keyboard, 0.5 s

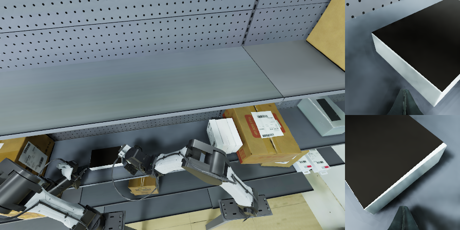R -248 785 337, -69 60 40, 50 -1 87, 0. L -453 789 301, 46 39 80, 86 2 -50, 0. Camera 807, -2 78 62, 100 2 0

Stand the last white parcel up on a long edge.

R> r1 L> d1 f1
